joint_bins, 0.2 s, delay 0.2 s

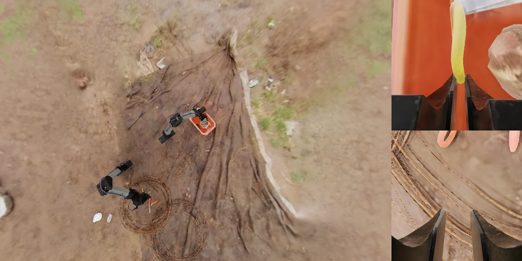R joints 9 110 59 -2 10 70, 446 -236 133, 62 -8 -78, -72 -46 -52, 25. L joints 83 127 95 -30 39 77, 138 818 161, 66 29 -69, 7 -94 -33, 8. Camera 384 466 1497, -16 12 -98, 61 79 0

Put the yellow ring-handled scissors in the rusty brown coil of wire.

128 128 128 128 128 128 77 128 128 128 128 128 128 0
